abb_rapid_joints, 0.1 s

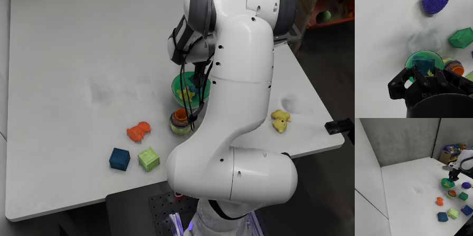R joints -21 39 8 -117 -12 155 -66, 566 -121 106, -1 0 -100, -89 45 1, 45. Camera -293 183 1159, 56 -14 -82, -25 -97 0
MoveAbsJ [-20.6,39.0,7.6,-117.1,-12.0,155.1,-66.2], vmax, fine, tool0;
g_MoveTo 45.0;

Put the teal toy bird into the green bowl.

MoveAbsJ [-19.4,42.6,6.4,-115.5,-12.5,158.1,-65.5], vmax, fine, tool0;
g_MoveTo 5.9;
